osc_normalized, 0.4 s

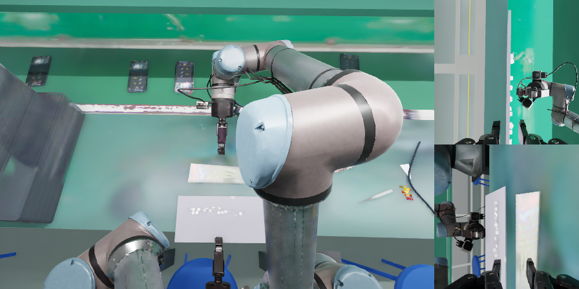R 386 -13 72, -86 0 -50, 50 0 -86, 35. L 99 -11 4, 100 0 1, -1 0 100, 25. Camera 104 -7 765, 40 1 -92, 2 -100 0

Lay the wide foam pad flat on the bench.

[-0.002, -0.001, -0.001, 0.000, 0.000, 0.000, 0.21, -0.256, 0.000, 0.000, 0.000, 0.000, 0.000, -0.03]
